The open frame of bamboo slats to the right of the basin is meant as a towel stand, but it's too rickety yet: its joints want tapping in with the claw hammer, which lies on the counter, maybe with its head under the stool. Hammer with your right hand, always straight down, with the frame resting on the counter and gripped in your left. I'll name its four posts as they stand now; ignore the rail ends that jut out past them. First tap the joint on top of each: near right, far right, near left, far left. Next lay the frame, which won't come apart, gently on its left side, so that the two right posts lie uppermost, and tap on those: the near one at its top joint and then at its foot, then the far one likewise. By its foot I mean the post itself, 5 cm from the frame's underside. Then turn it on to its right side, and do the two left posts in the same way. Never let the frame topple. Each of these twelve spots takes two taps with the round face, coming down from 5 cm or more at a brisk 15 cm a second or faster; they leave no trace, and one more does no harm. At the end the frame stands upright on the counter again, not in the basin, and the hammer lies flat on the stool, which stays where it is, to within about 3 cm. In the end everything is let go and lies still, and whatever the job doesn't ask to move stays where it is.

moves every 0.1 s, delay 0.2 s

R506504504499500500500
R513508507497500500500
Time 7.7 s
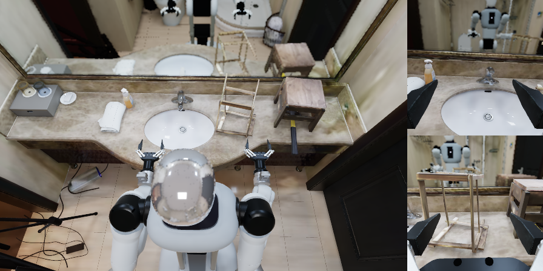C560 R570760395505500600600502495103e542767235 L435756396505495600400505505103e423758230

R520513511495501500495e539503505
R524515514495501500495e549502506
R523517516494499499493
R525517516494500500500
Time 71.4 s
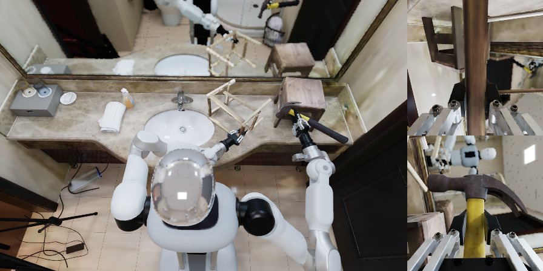C560 R609726412483490598512401492027e607745251 L566791424573513567566506426021e431735369

R486502503 L501511502504501502490e497520489
R482504504 L500509504
R480505503 L501509502
R485503503 L503504500
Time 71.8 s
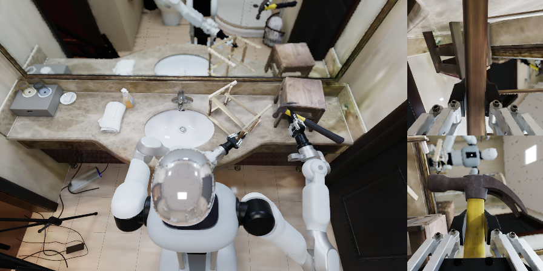C560 R603728413483490598512401492027e606746251 L566800424573512567566514426021e433742366

R488502503 L502504499e496514491
R489501503 L501505499e495516489
R490501502 L500505500
R493500501 L500504500
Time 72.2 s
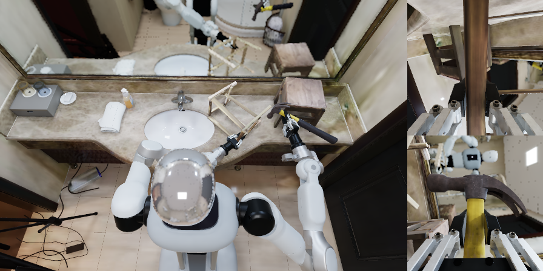C560 R599730414482490598512401492027e605747252 L567801424574511567565514426021e434745363

R493500501 L500504500499500500490
R493500502 L500506499e497511492
R491501502 L499508499e497513490
R494500501 L499508499
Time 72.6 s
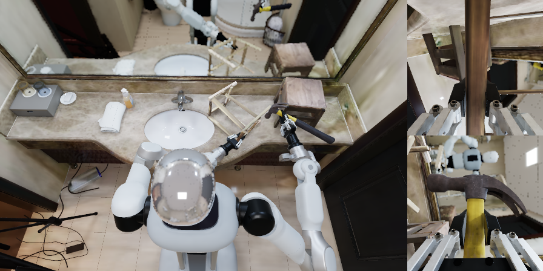C560 R596731415482490598512401492027e605748252 L567801425574510567565514426022e433748362

R497499501 L499508498
R499498501 L498508498
L498508498
L498507498
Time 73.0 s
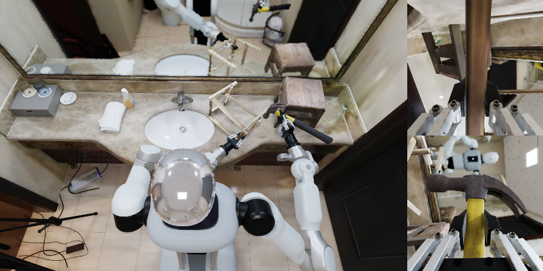C560 R595731415482490598513401492027e604749253 L567801425574510567566513426022e433750360

L498507498
L498508498
L498508498
L498507498
R486499502501498502490 L498507498
R472498504502496504490 L498508498
R468506504502495504490 L498508498
R472515504502495504490 L498507498
R477526503501496503490 L498507498
R481530503501496503490 L498508498
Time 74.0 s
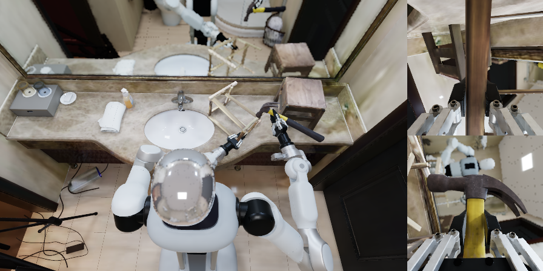C560 R583733416477486596518402490027e603751255 L567801425574510567566513426022e433750360

R483532503501496503490 L498508498
R484532503500497503490 L498507498
R488535503497499497490 L498507498
R492537503495500491490 L498508498
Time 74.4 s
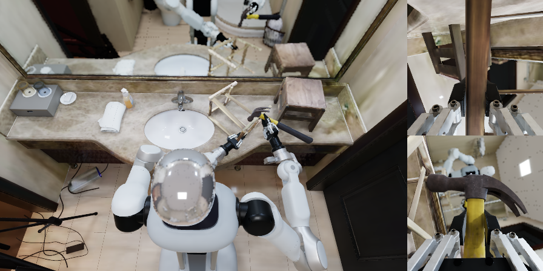C560 R575746417472484595520403490027e601755256 L567801425574510567566513426022e433750360

R496535502494500489490 L498508498
R494535503492499486490 L498507498
R493537503491500484490 L498507498
R499507500498500498490 L498508498
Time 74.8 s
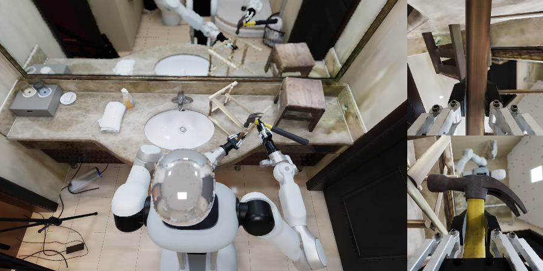C560 R573759418471496595505400497027e601755257 L567801425574510567566513426022e433750360

R504487496503499512490 L498508498
R508467495507500517490 L498507498
R511452496509501518490 L498507498
R503484498503500505490 L498508498
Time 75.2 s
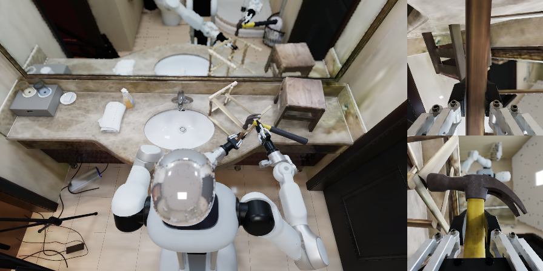C560 R574754418471490595514401494027e602754257 L567801425574510567566513426022e433750360

R496521501497500492490 L498508498
R495538503493500488490 L498507498
R494537503492500486490 L498507498
R493536503491500484490 L498508498
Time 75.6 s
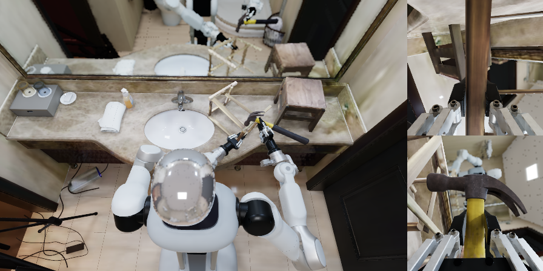C560 R574755418471491595511401494027e601755257 L567801425574510567566513426022e433750360

R498506500498500498490 L498508498
R504487496503499512490 L498507498
R508467495507500518490 L498507498
R511453496509501517490 L498508498
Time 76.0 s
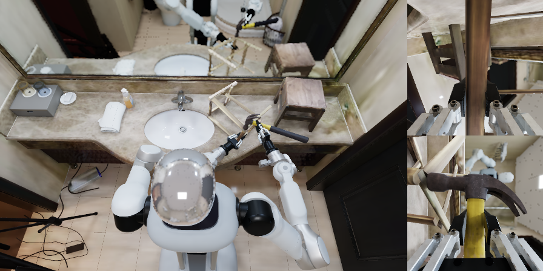C560 R572758418470494595508400497027e602754258 L567801425574510567566513426022e433750360

R496464506505500510490 L498508498
R484480517 L498507498
R477485522e496514524 L498507498
R476484522e495515526 L498508498
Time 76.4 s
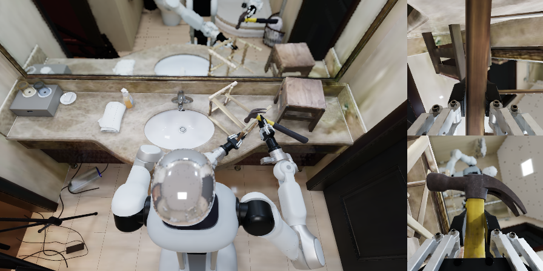C560 R571745422473484595522403490027e599758261 L567801425574510567566513426022e433750360

R477484522 L498508498
R477485522 L498507498
R476486522 L498507498
R476487523 L498508498
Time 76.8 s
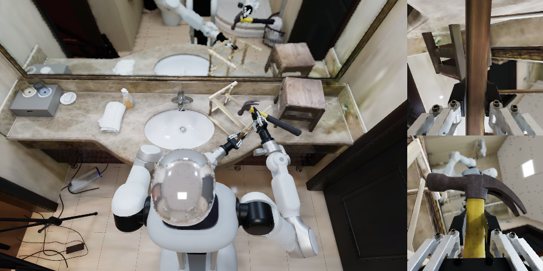C560 R564740430473484595523403490027e598763270 L567801425574510567566513426022e433750360

R476490523 L498508498
R476492524 L498507498
R476494524 L498507498
R476495524 L498508498
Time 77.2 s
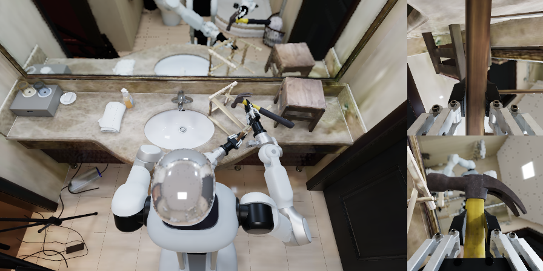C560 R555736439473484595523403490027e595766282 L567801425574510567566513426022e433750360

R475497525 L498508498
R475499525 L498507498
R475500525 L498507498
R476500525 L498508498
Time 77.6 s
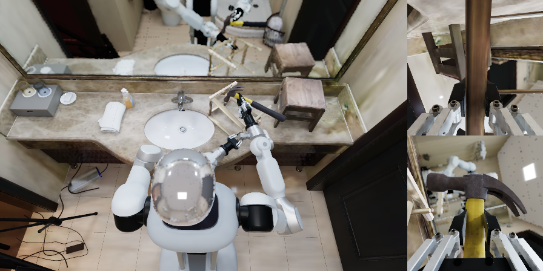C560 R545735449473483595523403489027e590770294 L567801425574510567566513426022e433750360

R475501525 L498508498
R475501524 L498507498
R482516515498499495490 L498507498
R489530507495500489490 L498508498
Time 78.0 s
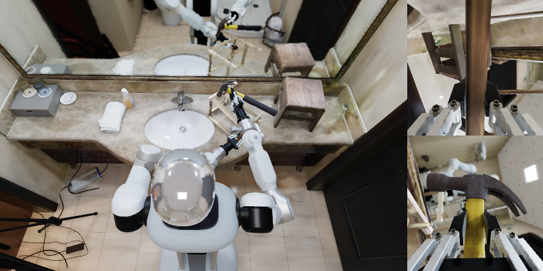C560 R536736458473483595523403489027e586771303 L567801425574510567566513426022e433750360

R494537504493500488490 L498508498
R493535503493499486490 L498507498
R492534504492500483490 L498507498
R498505501499500497490 L498508498
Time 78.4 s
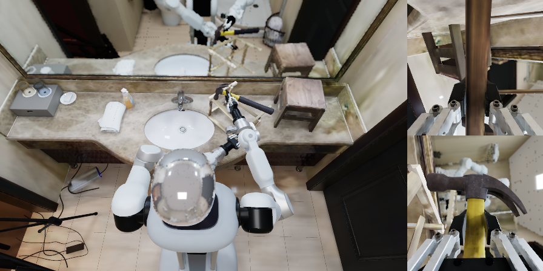C560 R533749460471496595505400497027e586771306 L567801425574510567566513426022e433750360

R503482497504499512490 L498508498
R508464496507500518490 L498507498
R509451496509501518490 L498507498
R501483498503500505490 L498508498
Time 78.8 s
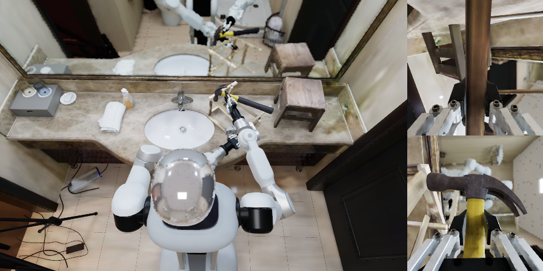C560 R534744460471490595514401494027e586770306 L567801425574510567566513426022e433750360

R495521501496499492490 L498508498
R494538503493499488490 L498507498
R493536503493500486490 L498507498
R492535503492500483490 L498508498
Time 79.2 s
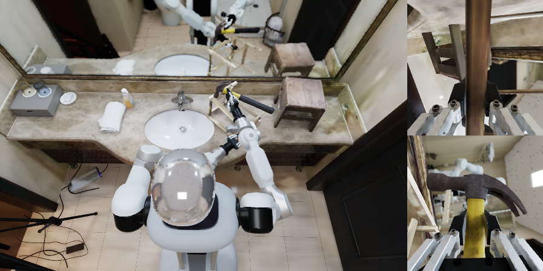C560 R533747460471494595508400496027e586771306 L567801425574510567566513426022e433750360

R497505500499500497490 L498508498
R504482498504500512490 L498507498
R508464497507500518490 L498507498
R509452496509500518490 L498508498
